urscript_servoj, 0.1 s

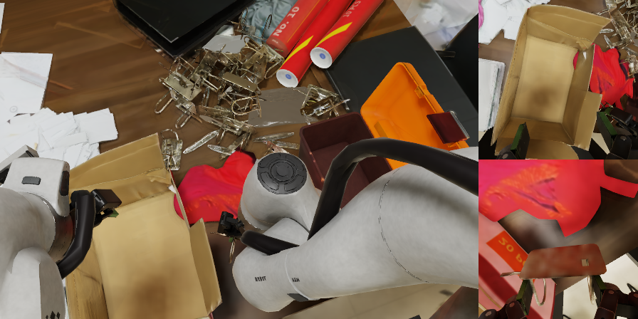R joints 31 -7 -2 -167 10 164 54, 318 -123 171, 5 9 -99, -54 -84 -10, 77. L joints -4 -44 -21 -161 -22 136 -29, 360 137 381, 29 -14 -95, 35 -90 24, 88. Camera 73 -13 1049, 44 -15 -89, -33 -94 0
servoj([0.5453, -0.1271, -0.0397, -2.9096, 0.1734, 2.8676, 0.9389]) # right
rq_move(32) # right
servoj([-0.0762, -0.7624, -0.3591, -2.8094, -0.3893, 2.3780, -0.5147]) # left
rq_move(0) # left

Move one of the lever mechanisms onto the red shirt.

servoj([0.6020, -0.1500, -0.0288, -3.0011, 0.2610, 2.9574, 0.9174]) # right
rq_move(101) # right
rq_move(1) # left
